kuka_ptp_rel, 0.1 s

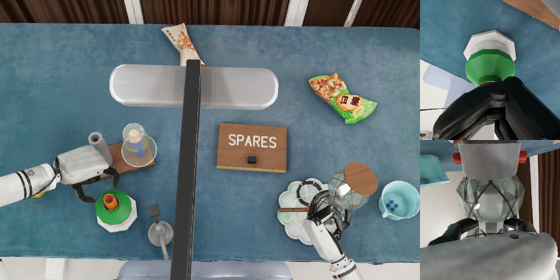R joints 18 -109 -24 -41 -86 113 -101, 347 -314 142, 86 -50 -5, 50 84 20, 38, tips 1 98 122, -13 131 148, -18 70 92, -34 75 80, -51 77 69. L joints -61 -71 33 -64 101 72 -39, 369 235 116, -38 -32 -87, 64 -77 0, 52, tips 0 91 127, 16 136 147, 20 69 88, 37 74 78, 53 77 69. Camera 7 -18 1209, 42 0 -91, 0 -100 0

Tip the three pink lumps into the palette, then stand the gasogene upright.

R: PTP_REL {A1 0.00, A2 -0.13, A3 -0.23, A4 -0.14, A5 -0.18, A6 -0.08, A7 -1.84}
R: GRIP(22.2)
L: GRIP(56.9)
